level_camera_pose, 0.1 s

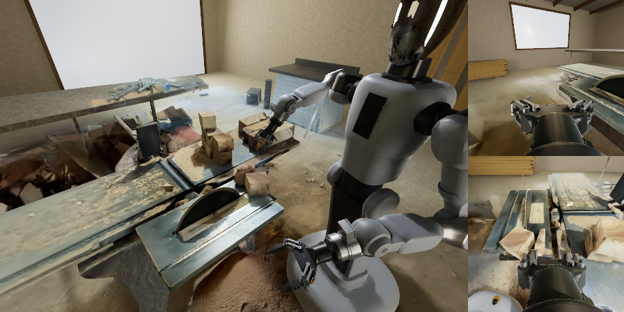R 108 593 989, -57 69 -44, -61 0 79, 57. L 100 604 362, -95 24 -18, -18 2 98, 102. Camera 720, 0 53 85, 100 0 0
R527648497443569456439500579057 L525651340405524482482502598102

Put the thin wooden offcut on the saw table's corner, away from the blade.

R528649494444569455438501579056
